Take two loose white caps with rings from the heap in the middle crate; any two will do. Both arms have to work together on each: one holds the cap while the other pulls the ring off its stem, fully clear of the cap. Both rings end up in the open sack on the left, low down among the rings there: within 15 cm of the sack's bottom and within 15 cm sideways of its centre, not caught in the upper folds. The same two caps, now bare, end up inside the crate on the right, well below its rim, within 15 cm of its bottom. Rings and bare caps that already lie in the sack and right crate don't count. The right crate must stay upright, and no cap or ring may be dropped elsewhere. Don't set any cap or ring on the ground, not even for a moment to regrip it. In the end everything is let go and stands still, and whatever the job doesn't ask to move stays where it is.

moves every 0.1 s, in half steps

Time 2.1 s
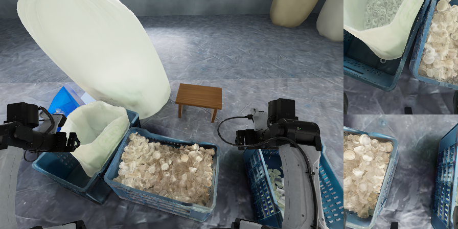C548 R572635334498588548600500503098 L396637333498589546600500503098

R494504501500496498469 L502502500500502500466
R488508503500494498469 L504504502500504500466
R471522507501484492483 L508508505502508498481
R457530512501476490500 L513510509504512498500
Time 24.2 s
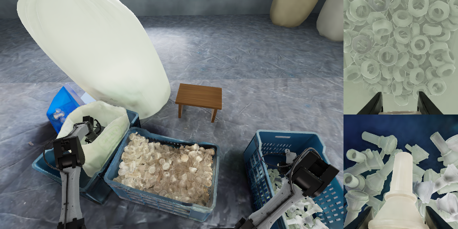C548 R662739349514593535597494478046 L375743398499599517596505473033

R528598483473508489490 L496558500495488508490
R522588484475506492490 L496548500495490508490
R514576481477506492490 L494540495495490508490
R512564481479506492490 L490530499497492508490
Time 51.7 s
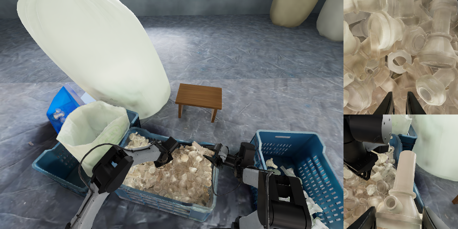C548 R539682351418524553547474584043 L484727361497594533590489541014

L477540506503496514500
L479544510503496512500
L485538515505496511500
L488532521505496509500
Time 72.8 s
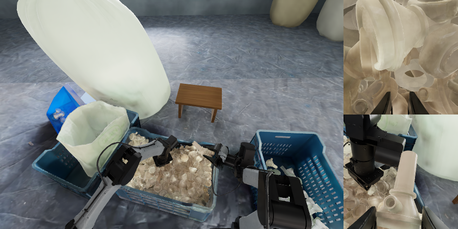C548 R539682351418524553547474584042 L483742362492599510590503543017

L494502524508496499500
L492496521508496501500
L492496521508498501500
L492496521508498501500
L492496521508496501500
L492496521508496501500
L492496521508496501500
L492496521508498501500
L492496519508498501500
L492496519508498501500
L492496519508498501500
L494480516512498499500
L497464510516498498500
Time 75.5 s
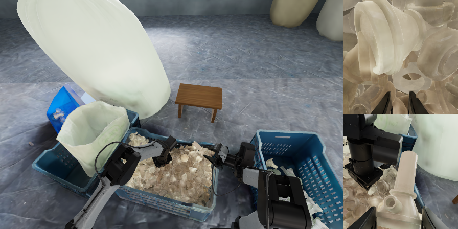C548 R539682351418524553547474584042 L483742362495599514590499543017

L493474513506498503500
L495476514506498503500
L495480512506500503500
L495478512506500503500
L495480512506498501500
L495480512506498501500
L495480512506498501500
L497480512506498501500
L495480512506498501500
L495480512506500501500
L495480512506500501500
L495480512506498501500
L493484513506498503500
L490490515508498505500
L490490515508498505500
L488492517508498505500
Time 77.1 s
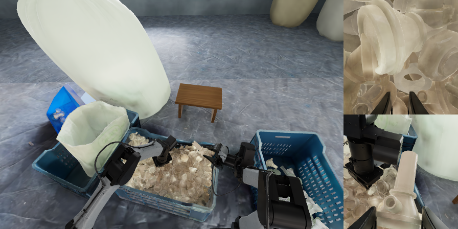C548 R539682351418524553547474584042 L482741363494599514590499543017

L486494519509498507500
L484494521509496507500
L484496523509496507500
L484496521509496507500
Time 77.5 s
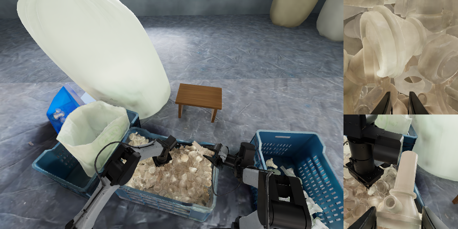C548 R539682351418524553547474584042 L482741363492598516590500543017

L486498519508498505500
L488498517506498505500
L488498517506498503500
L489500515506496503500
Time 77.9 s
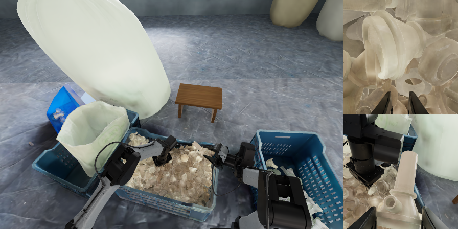C548 R539682351418524553547474584042 L482741364492598516590500543017

L489500515506498503500
L489500515506498503500
L489500515506498503500
L489500515506498503500
L489500513506498503500
L491502513
L491500513
L491502511
L491502511
L491502511
L491502511
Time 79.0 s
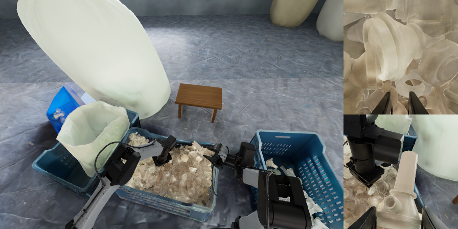C548 R539682351418524553547474584042 L481741364491598517590500544017

L491500511
L491502509
L493502507
hold
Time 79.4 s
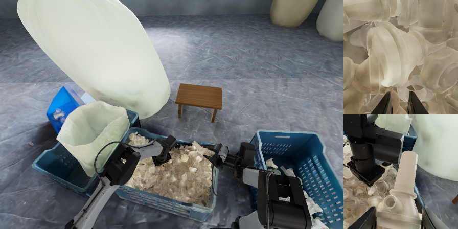C548 R539682351418524553547474584042 L481741365490598519590501544017

hold
L498502504
L498502504
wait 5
L500504504
L500508504
L500510504
L500514504
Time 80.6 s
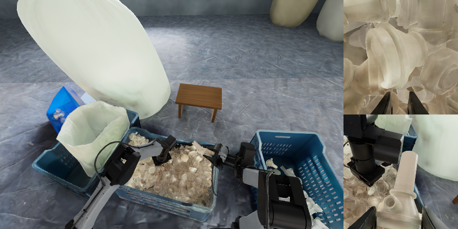C548 R539682351418524553547474584042 L481741365490598519590500544017

L500516504
L500518504
L500518504
L500516502
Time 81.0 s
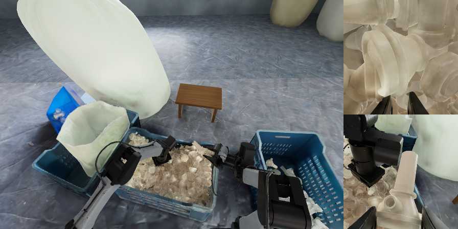C548 R539682351418524553547474584042 L481743366491598519590500544017

L502512502
L500508502
L500508502
L500506500
L500506500
L500506500
L500506500
L500506500
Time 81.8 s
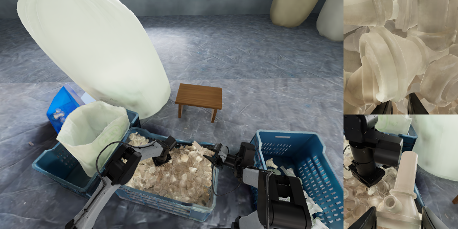C548 R539682351418524553547474584042 L481744366490598520590500544017

L500506500
hold
hold
hold
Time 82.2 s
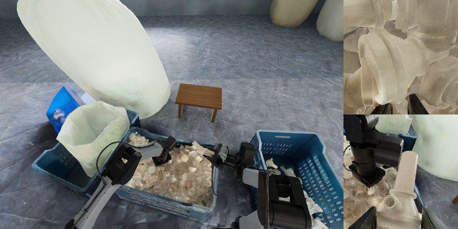C548 R539682351418524553547474584042 L481744366490598519590500544017

hold
L502504498498498500483
L502504498498498500483
L500506498498498500489
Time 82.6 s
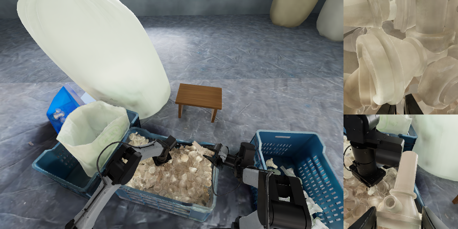C548 R539682351418524553547474584042 L481744366490598519590500544011

L500506498500498500490
L500506498500498500490
L500506498
L500506498
L500506498
L500506498
L500504498
L500504498
L500504498
L500504498
L500504498
L500504498
L501502492500500502490
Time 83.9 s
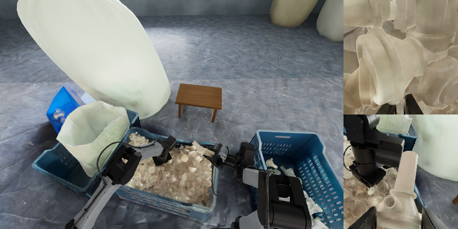C548 R539682351418524553547474584041 L481744367490598519590500544011

L501498488497502506490
L499496486497504508490
L497494486497504512490
L497492486499504514490
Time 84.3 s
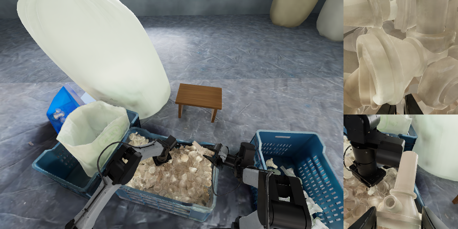C548 R539682351418524553547474584041 L481744367489598518589501545011

L496490483498504516490
L494490483498504516490
L494488483498504516490
L494486481498504518490
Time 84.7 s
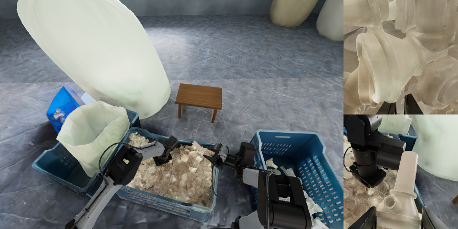C548 R539682351418524553547474584041 L481744366487597519589504544011

L492484481498504518490
L490482479498504520490
L490480477498506520490
L495460473498506516490
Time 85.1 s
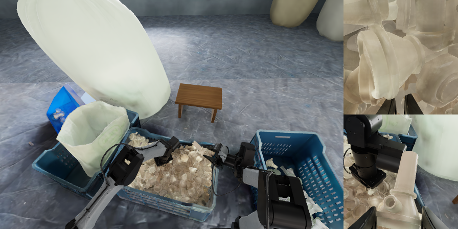C548 R539682351418524553547474584041 L481744366482596520589507544011

L497440470499506514490
L499438466497506512490
L500438462495506510490
L504430458493508507490
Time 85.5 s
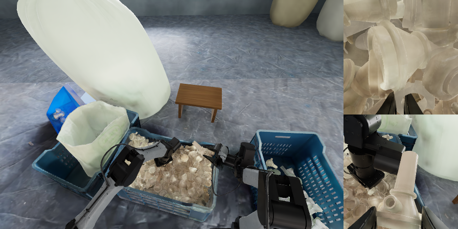C548 R539682351418524553547474584041 L480743365479596521589510544011

L510428457494508503490
L515416465496508498490
L519402472497506494490
L519392470497506488490
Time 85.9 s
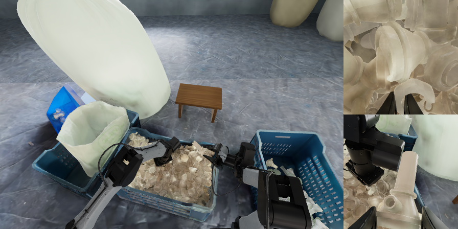C548 R539682351418524553547474584041 L480739364480596521589509544011

L521392468500506482490
L523394472503506474490
L524396476507506469490
L531398489510506463490
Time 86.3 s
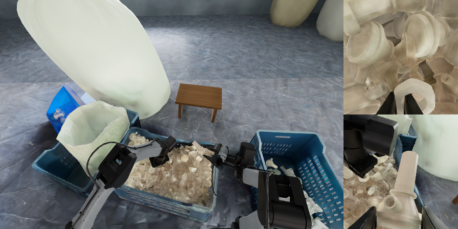C548 R539682351418524553547474584041 L475732358482597518589509545011

L552396507517508453490
L571400519521510454490
L574408521522510458490
L574420519520512464490
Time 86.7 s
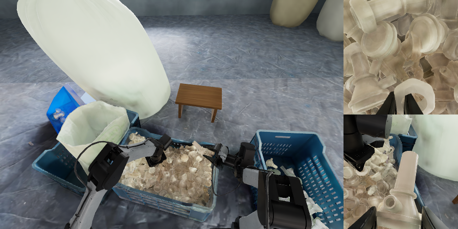C548 R539682351418524553547474584041 L474727358489597520589500546010

L569428517517512469490
L567430517515512471490
L565430516515512473490
L563430516515512473490
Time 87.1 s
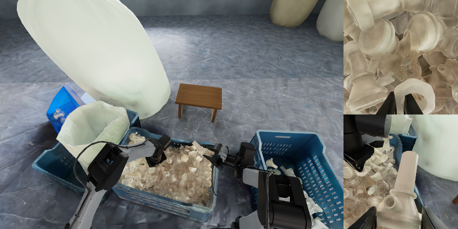C548 R539682351418524553547474584041 L474727358491598520589499546010

L563430516515512473490
L563430516515512473490
L561430516514512475490
L561430516514512475490
L561430516514510475490
L561430516514510475490
L561430518514510475490
L561430518516510475490
L500500500500500500490
hold
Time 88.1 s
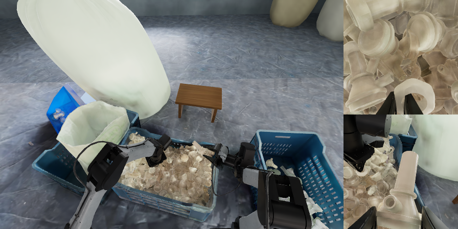C548 R539682351418524553547474584041 L473727358490598519588499547010

L504498500
L520486500503504494490
L536472501507506489490
L540470502507508489490
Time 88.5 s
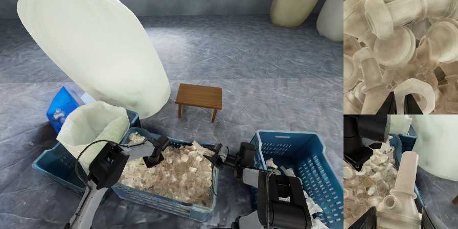C548 R539682351418524553547474584041 L469730358486598517587504549010

L542470502507508489490
L542460504505508486490
L542450504506510484490
L541420508506514480490
L541392512504518476490
L545392514506518476490
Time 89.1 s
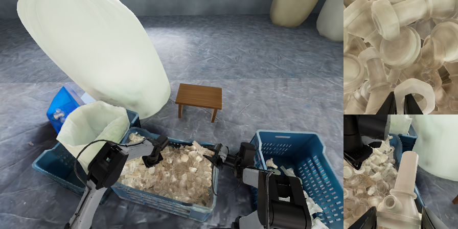C548 R539682351418524553547474584041 L468729357486598515588505548010

L547368517507522471490
L553354517507526465490
L555344515506530460490
L555364515509526465490
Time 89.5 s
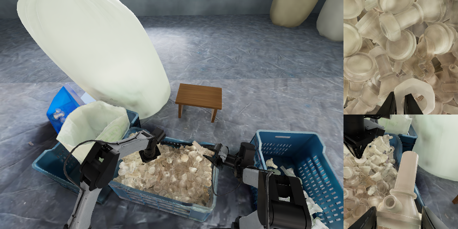C548 R539682351418524553547474584041 L467717359493599513590501543010

R490502499500498500490 L554366507508534459490
R482504500500494502490 L549364495502540454490
R462508502502488502490 L545354490501548446490
R443512505504482504490 L543342492502550442490
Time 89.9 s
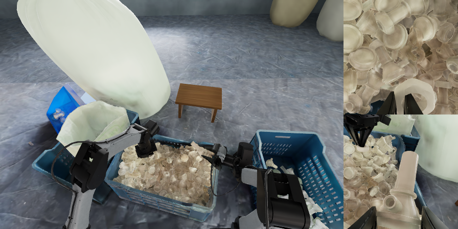C548 R536684351417524550544474586041 L465707358506600507594492533010

R453506506504486504490 L551364495507542450490
R453502509508484505490 L555364491509546449490
R448498513510482505490 L554362483507548446490
R432500514512478505490 L550348481506554442490
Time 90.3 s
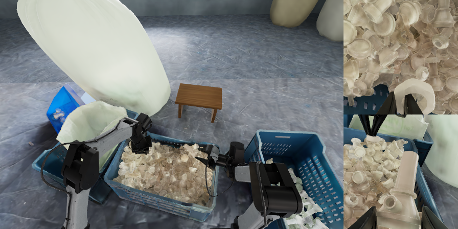C548 R529686351413522543538475589041 L465699357519598500596481523010

R449496511510484505490 L545360490511542449490
R451492511512484505490 L544354486513544449490
R447492513512482505490 L545356476511546449490
R430498513511476507490 L545346476509548445490
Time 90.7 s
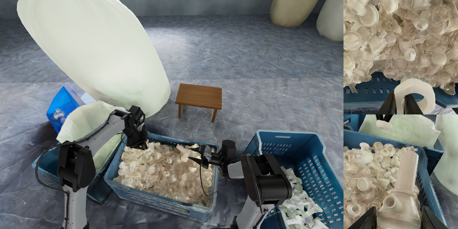C548 R520688352409520535530473592041 L464687357533594493594467511010

R425502509509474507490 L544360478509544447490
R429504507509474507490 L545386472507542450490
R451496507509482507490 L549422469504534460490
R455496506509484507490 L557450471503530466490
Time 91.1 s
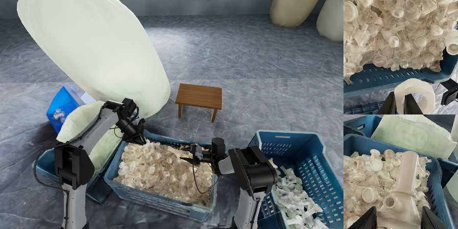C548 R508690353404517523518470594041 L464675356547587486588453498010

R459496504507486507490 L560460478507524469490
R457498504506484505490 L564458486513520471490
R461498504506486505490 L565460490515518471490
R472498503504490504490 L565464492515514473490
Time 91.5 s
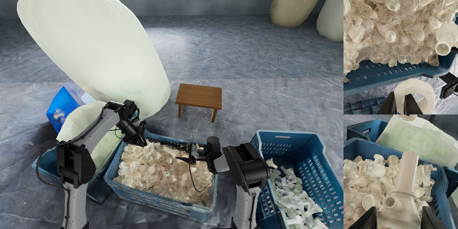C548 R503691354403514517512468594041 L465676355549586482587450497010

R476502502502492504490 L567468494514514475490
R478502500502492502490 L567470494516514475490
R482498502502492502490 L565466496516512475490
R484496502504494502490 L563468496514512475490
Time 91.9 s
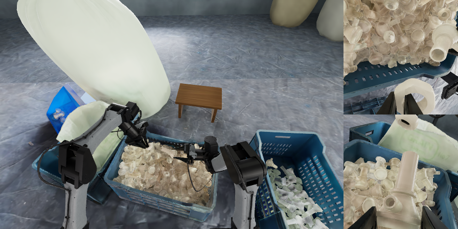C548 R500691354402514515510468594041 L467679354549585481586450496010

R484500500502494502490 L562464498514510475490
R486504499 L563462496514510475490
R488502501 L561462496514510477490
R492498501 L557458495514510477490
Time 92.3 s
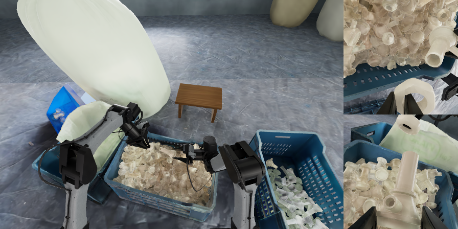C548 R499691354402513514509468594041 L469680354549585482586449495010

R492498501 L555456497514510477490
R492498501 L553456495514510477490
R492498501 L551456495512510477490
R494500501 L551456495512510477490
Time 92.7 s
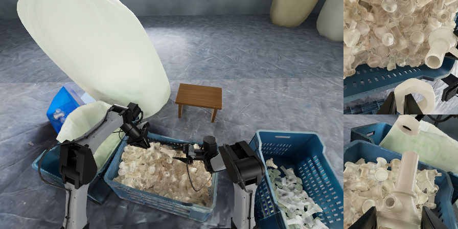C548 R499691354402513514509467594041 L469680354549585482586449495010

R494500501 L553454495512510477490
R494500501 L551454495512510477490
R494498501 L553454495512510477490
R494498501 L553454495514510477490
R494498501 L551454495514510477490
R494498499 L551452495514510477490
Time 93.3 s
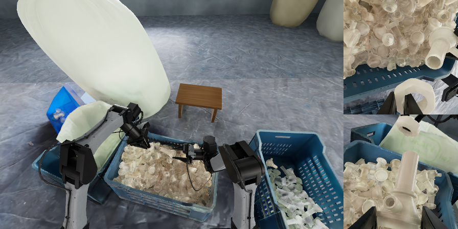C548 R499691354402513513508467594041 L469680354549585482586449495010

R494500499 L551452495512510477490
R494500499 L551452495514510477490
R496500500 L553452495514510477490
R496500500 L553452495514510477490
R496500500 L551452495514510477490
R496500500 L551452495514510477490
L551452495514510477490
L551452495514510477490
L551450495514510477490
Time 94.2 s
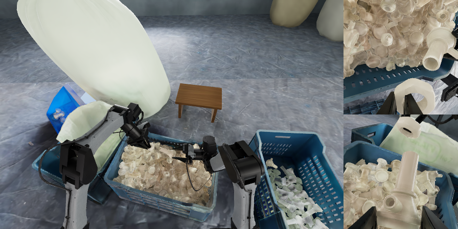C548 R498691354402513513508467594041 L469680354549585482586449495010

L545452494512510479490
L533456495510508483490
L522458500510504485490
L518458500509504487490
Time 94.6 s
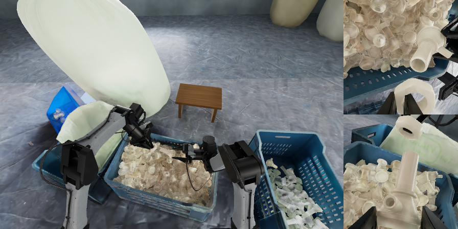C548 R498691354402513513508467594041 L473680354552583482584446492010

L518460500509504487490
L518460500509504487490
L518460502509504487490
L518460500509504487490
L518460500509504487490
L518460502511504487490
L516460502509504487490
L516460500509504487490
L516460500509504489490
L516460500509504489490
L516460502509504487490
L500500500500500500490
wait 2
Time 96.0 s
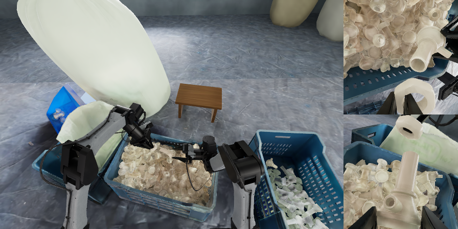C548 R498691354402513513508467594041 L473680354552583482584446493010

L504498498
L504496498
L504496498
L510500501
L514502503502502498490
L517504508502504496490
L521504510504504496490
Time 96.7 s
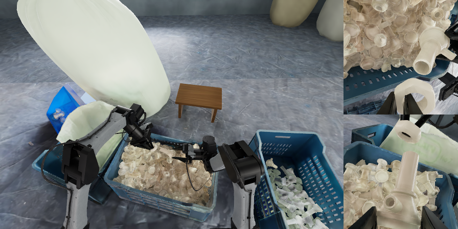C548 R498691354402513513508467594041 L473681354551584480584447494010

L523500512507504495490
L527494515509506493490
L527490517511506493490
L525488514511504493490
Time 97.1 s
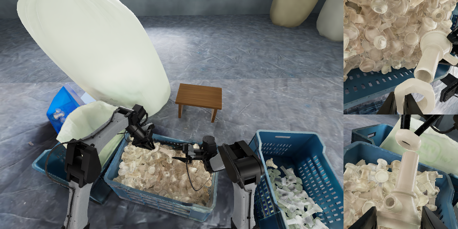C548 R498691354402513513508467594041 L474683354551584480584447493010

L523490512509504493490
L519488510509504495490
L517488510507504495490
L515486510507504495490
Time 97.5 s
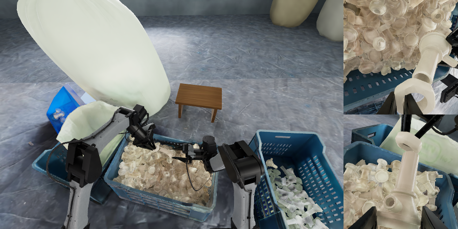C548 R498691354402513513508467594041 L476684355551584480584446492010

L515486510507504495490
L515484508509504495490
L513486507509502495490
L514486505507502495490
L514486505507502495490
L512486503507504495490
L512486503507504495490
L512486503507504495490
L512486503507504495490
L512486503507504495490
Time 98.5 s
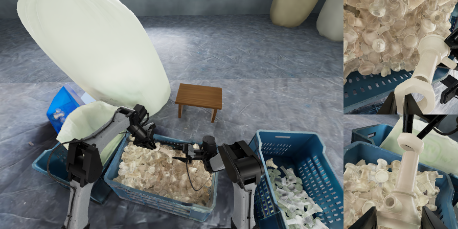C548 R498691354402513513508467594041 L476684355551584481584446492010

L512486503505502494490
L510486503504502496490
L508486503
L506486503
